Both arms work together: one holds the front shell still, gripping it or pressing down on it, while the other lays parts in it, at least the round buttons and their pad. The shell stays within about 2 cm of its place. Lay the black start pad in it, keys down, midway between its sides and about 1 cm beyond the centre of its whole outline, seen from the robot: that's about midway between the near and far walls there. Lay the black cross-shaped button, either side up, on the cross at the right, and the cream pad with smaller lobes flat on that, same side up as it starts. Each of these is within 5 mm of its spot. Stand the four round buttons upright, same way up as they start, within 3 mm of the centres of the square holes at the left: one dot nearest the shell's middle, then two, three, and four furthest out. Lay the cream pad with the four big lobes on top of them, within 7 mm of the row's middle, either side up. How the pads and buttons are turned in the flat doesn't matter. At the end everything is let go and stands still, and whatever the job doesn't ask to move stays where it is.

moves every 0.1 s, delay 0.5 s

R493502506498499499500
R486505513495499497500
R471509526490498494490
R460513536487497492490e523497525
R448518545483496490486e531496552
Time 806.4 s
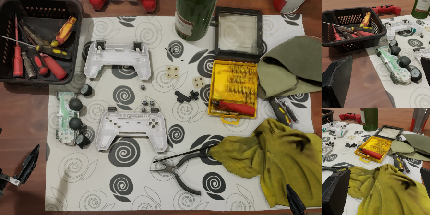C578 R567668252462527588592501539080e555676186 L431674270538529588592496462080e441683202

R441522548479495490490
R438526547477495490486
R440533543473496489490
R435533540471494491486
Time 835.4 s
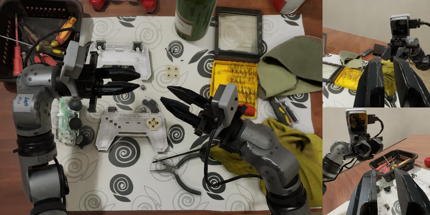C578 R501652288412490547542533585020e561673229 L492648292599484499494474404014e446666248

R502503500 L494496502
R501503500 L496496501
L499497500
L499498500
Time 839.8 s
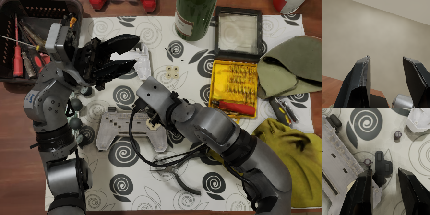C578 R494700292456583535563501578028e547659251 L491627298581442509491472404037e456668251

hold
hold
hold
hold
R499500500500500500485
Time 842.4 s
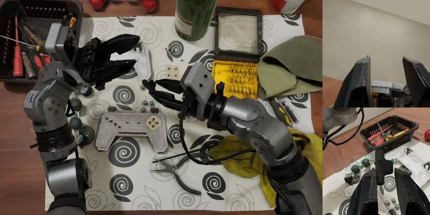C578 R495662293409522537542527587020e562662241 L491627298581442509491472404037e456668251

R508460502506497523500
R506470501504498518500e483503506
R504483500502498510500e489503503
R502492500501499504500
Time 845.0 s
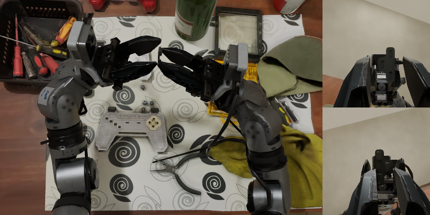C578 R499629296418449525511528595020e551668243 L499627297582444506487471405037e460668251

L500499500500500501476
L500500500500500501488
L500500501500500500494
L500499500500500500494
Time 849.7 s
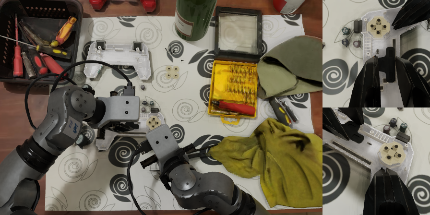C578 R496701276462566565586500550000e549680226 L484696280557582492498491400020e435659244

R501502499
R501502499
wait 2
L502506500
L505513500
L504515499
L501514499
L500509499
L501505499
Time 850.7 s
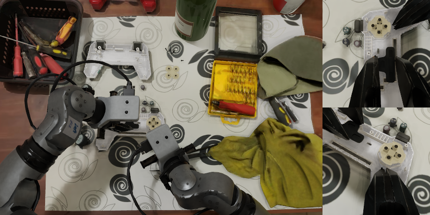C578 R496701276462566565587500550000e549680226 L484697280557582492498491400020e435659244

L501502499
L500501498
L500501498
L501501498
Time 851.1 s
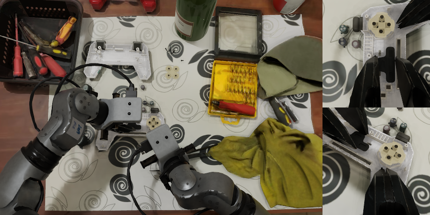C578 R496701276462566565587500550000e549680226 L485701280557582492499491400020e436661244

hold
hold
hold
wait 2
L500500500500500500514
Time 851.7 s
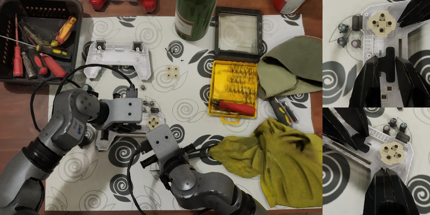C578 R496701276462566565587500550000e549680226 L485702280557582492499491400020e436662244

L499500501500500500506
hold
hold
L499494501
L500487501
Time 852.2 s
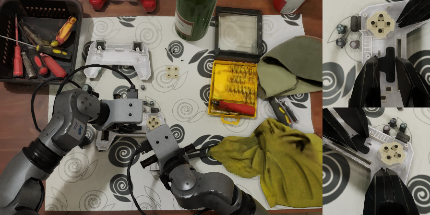C578 R496701276462566565587500550000e549680226 L485702280556582492498491400022e436662244

L503479508501508498500
L508474515503516495500
L510480523504523494500
L510489526504528494500
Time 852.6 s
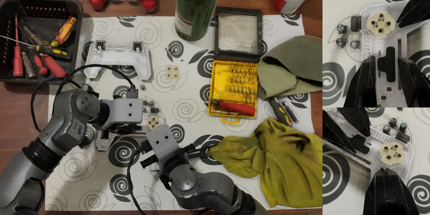C578 R496701276462566565587500550000e549680226 L485702280557582492498492400026e436661244

L504506519503520496500
L497520509502510499500
L494518502501503501500e505499503
L499508500e502496502
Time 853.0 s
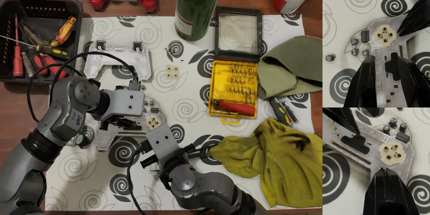C578 R496701276462566565587500550000e549680226 L487694284558580487486495401026e439658248

hold
L502498500
L501497501
L501497501
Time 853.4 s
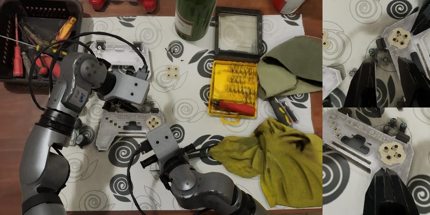C578 R496701276462566565587500550000e549680226 L489696290558578478465499406026e449657254

L501498501
hold
hold
hold
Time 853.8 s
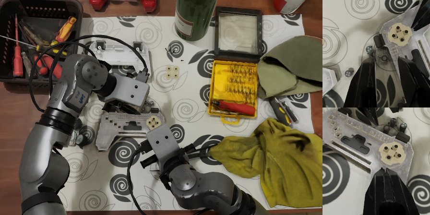C578 R496701276462566565587500550000e549680226 L489698290558578477464499407026e449656254

hold
L501502499499496500489
L501504499499492500489
L501508498499493500493
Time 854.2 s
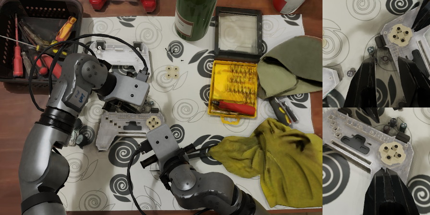C578 R496701276462566565587500550000e549680226 L489697290558578477464500407026e449656255

L501511498499495500500
L501508499
L500505498
L500504498
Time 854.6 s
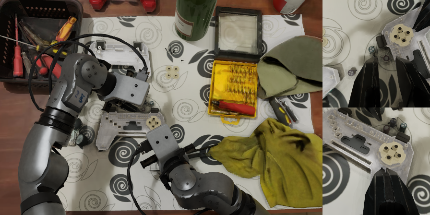C578 R496701276462566565587500550000e549680226 L489697290559578479467500406018e449656254

L500503498
L499503498
L499503498
L499502499
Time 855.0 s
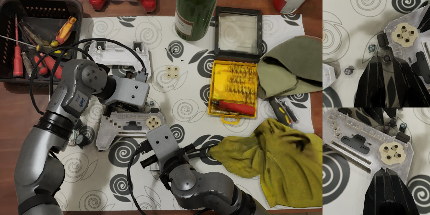C578 R496701276462566565587500550000e549680226 L490699290560578482472500404014e447657253

L500501500
hold
L500504500
L501508500
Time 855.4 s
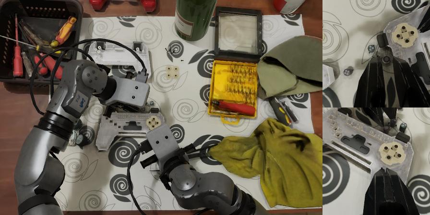C578 R496701276462566565587500550000e549680226 L490700290560578482472499404014e447657253

L501506500
L500503500
L500502500
L500502500
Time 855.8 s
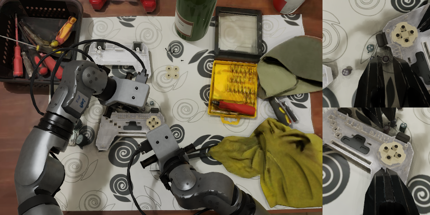C578 R496701276462566565587500550000e549680226 L490700290559578482472499404014e447658253

L500502500
L500502500
L500502500
L500502500
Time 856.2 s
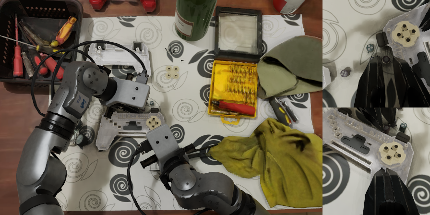C578 R496701276462566565587500550000e549680226 L490701290560578482472499404014e447658253

L500501500
L500500500
L500500501
hold
L500501501
L500500500
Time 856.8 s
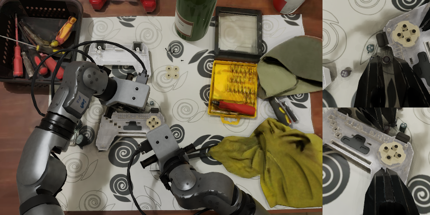C578 R496701276462566565587500550000e549680226 L490701290560578482472499404014e447658253

hold
hold
hold
hold
L500500501501500500494
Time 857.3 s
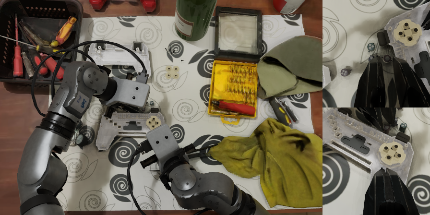C578 R496701276462566565587500550000e549680226 L490702290560578482473499404014e448658253

L500500501501500500494
hold
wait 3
L500491500
L500483499
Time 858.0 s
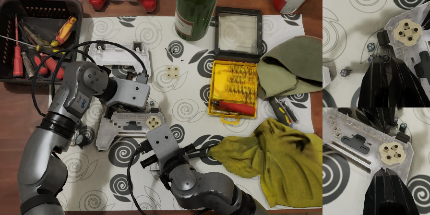C578 R496701276462566565587500550000e549680226 L490702290560578482472499404009e448658253

L488477490499503499500
L478474480499507498500
L470481471500510498500
L469490466500512498500
L481502477500509498500e482494487
L494511490500505497500e494497496
L500512496499502498500
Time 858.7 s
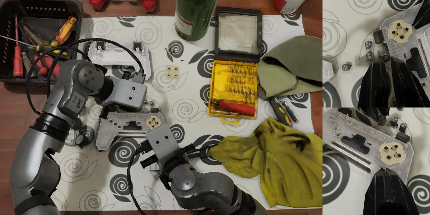C578 R496701276462566565587500550000e549680226 L486697289558579481470499405009e444656252

L499507499
hold
hold
hold
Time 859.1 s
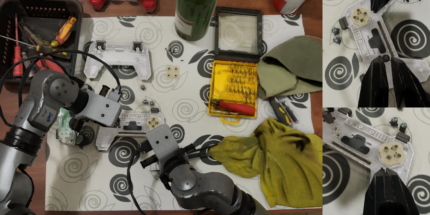C578 R496701276462566565587500550000e549680226 L476695280556579475460499409009e434654246

hold
hold
hold
hold
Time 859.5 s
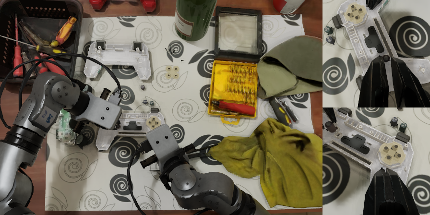C578 R496701276462566565587500550000e549680226 L476697279556579474458499409009e434654246

L501504500
L501508500
L500509500
L498509501
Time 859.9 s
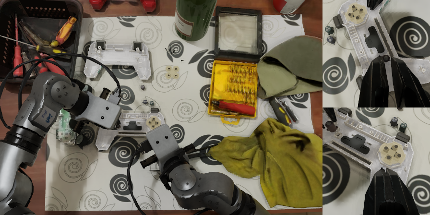C578 R496701276462566565587500550000e549680226 L476697279557578474459499409009e435654246

L498506500
L498504500
L498502499
L498502499
L498502499
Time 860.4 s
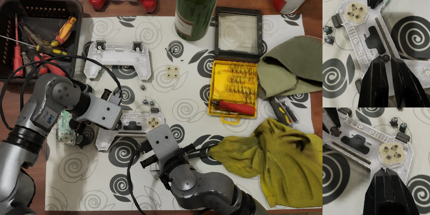C578 R496701276462566565587500550000e549680226 L476699279558577474459499409009e435655246

L498502499
L499501499
hold
hold
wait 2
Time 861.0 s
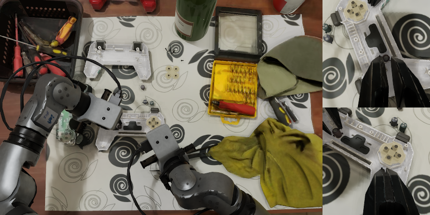C578 R496701276462566565587500550000e549680226 L476700279558578474459500409009e435656246

L499500500500500500506
L499500500500500500506
hold
hold
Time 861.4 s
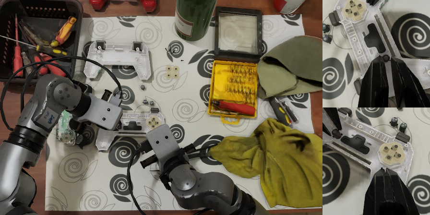C578 R496701276462566565587500550000e549680226 L476700279557578474459499409009e435656246

hold
hold
L500494501
L501488501
L512481512502497505500
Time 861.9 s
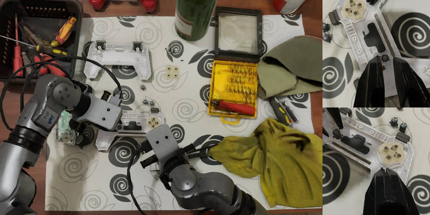C578 R496701276462566565587500550000e549680226 L476700279557578474459499409014e435655246

L525477524505494510500
L536483536506491518507
L541492541506488522507
L527508531504489517500
L506521519503491511500e523497510
L497517509501495505500e508499503
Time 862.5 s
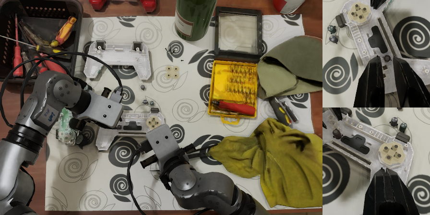C578 R496701276462566565587500550000e549680226 L478696281555580476461499408014e437653248

L501506503
L503499502
L503497502
L503496502
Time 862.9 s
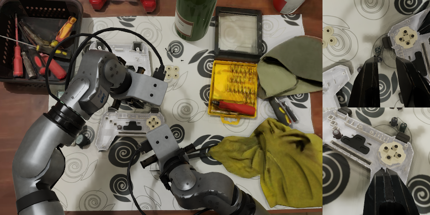C578 R496701276462566565587500550000e549680226 L491694293539591487470499405021e450649257

L504496501
L503497501
L502499500
L501499501
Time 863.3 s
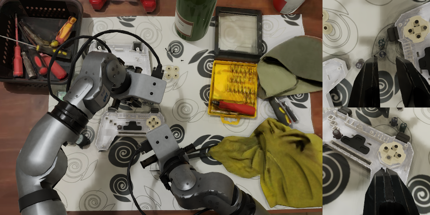C578 R496701276462566565587500550000e549680226 L489698294537592488473498404021e451649257

hold
hold
hold
hold
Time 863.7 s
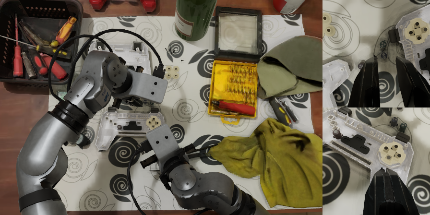C578 R496701276462566565587500550000e549680226 L490698294537592488472499404021e451649257

L500506500
L500513500
L500515499
L499515499
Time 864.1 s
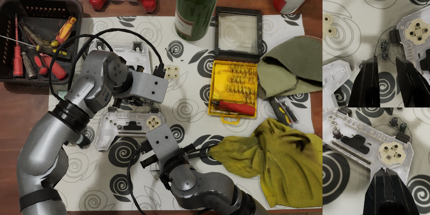C578 R496701276462566565587500550000e549680226 L491697294537592489473499404021e451649257

L498510499
L499506499
L498504499
L498503499
L498503499
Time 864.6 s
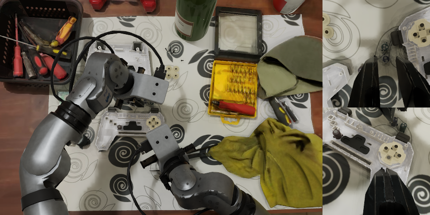C578 R496701276462566565587500550000e549680226 L491700294538592488473499404021e452650257

L498503499
L498503499
L499502500
hold
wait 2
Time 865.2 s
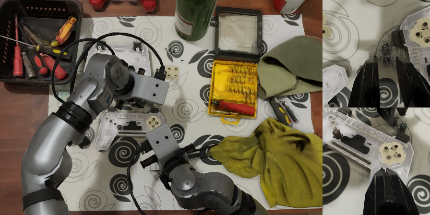C578 R496701276462566565587500550000e549680226 L491702294537592489473499404021e453651257

L501500499500501500487
L501500499500501500487
L500500500500500500493
hold
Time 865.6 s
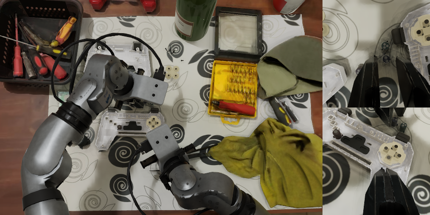C578 R496701276462566565587500550000e549680226 L491702294537592489473499404021e452651257

hold
hold
L500491499
L499481499
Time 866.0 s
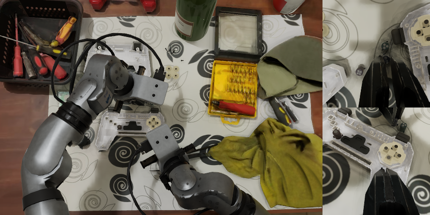C578 R496701276462566565587500550000e549680226 L491702294537592488472499404008e452651257

L484475488501504500500
L470474477501507499500
L462481468500511498500
L464489462499513498500
L478503474500510498500
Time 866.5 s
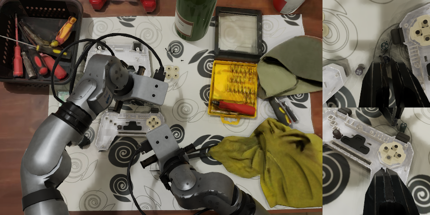C578 R496701276462566565587500550000e549680226 L490701294536592488472499404008e451650257

L492512487501506497500
L503510497501503497500
L500504501
hold
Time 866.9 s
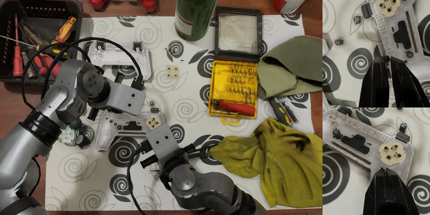C578 R496701276462566565587500550000e549680226 L479695288534593487467499405008e440646252

hold
hold
hold
L501504500
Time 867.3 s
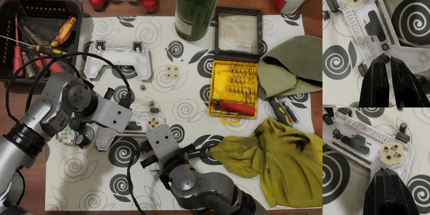C578 R496701276462566565587500550000e549680226 L473697281535592482458498409008e434647247

L501508500
L501509501
L500508501
L499505500
L499503500
hold
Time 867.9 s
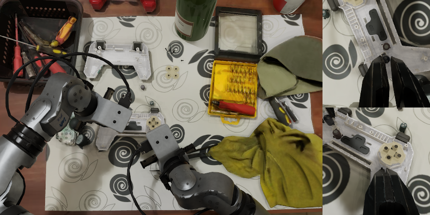C578 R496701276462566565587500550000e549680226 L473698281535592483459499409008e434648247

hold
hold
hold
L500500499
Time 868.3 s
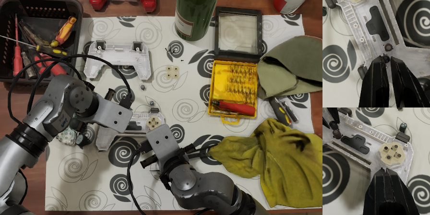C578 R496701276462566565587500550000e549680226 L474701281535592484459499409008e434649248

L501500498
hold
hold
hold
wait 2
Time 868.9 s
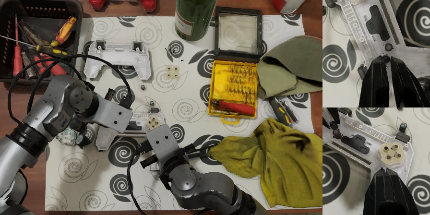C578 R496701276462566565587500550000e549680226 L474701281535592484459499409008e434649248

hold
hold
L499500500500500500507
L500500500500500500507
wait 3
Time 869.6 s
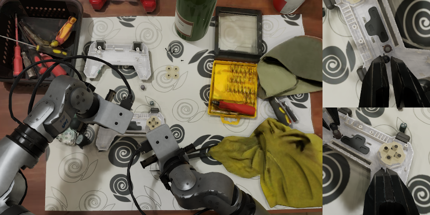C578 R496701276462566565587500550000e549680226 L474701281535592484459499409008e434649247

hold
L500495500
L500491500
L508484505500497500500
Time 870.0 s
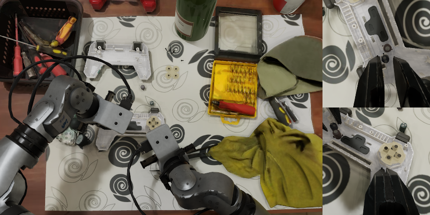C578 R496701276462566565587500550000e549680226 L474701281535592484459499409014e434649248

L516478511500494500500
L531479521500487499500
L543484527500481499500
L545491530500478499507
L539495531501477500507
L522505521501484500500
L508512512501491500500
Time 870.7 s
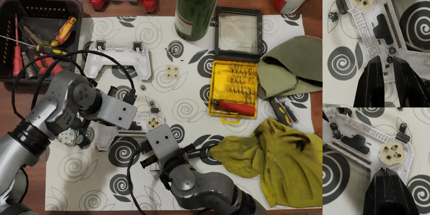C578 R496701276462566565587500550000e549680226 L477696283535593485463499407014e437647250

L500509506501496500500
L501503503
L502499503
L502499502
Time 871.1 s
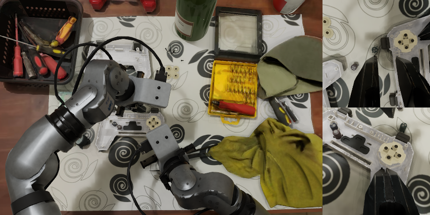C578 R496701276462566565587500550000e549680226 L493694291538592493483499401021e448647256

L502499502
L501498501
L501498501
hold
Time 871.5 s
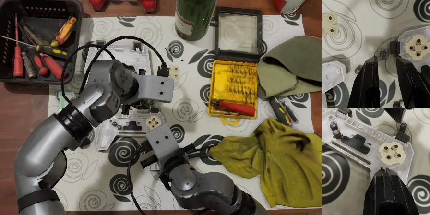C578 R496701276462566565587500550000e549680226 L493697293538592495490499401021e450649257

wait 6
L500506500500500500495
L501513500500500500495
L501516501500500500494
L499515500
L498510500
